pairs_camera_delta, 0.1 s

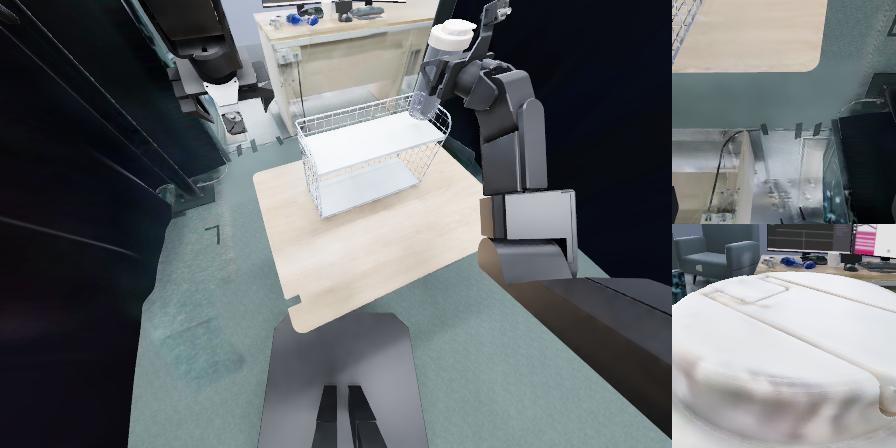R 234 -368 433, -39 -76 53, 92 -35 18, 67. L -194 -222 370, -16 12 98, -93 32 -19, 99. Base. Camera 544, 0 -50 -86

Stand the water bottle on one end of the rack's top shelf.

R: position x=-2 y=+1 z=+13 rotation rx=-0.2 ry=-0.2 rz=+0.0 grip=-15 | L: position x=+0 y=+0 z=+0 rotation rx=+0.0 ry=+0.0 rz=-0.1 grip=-1
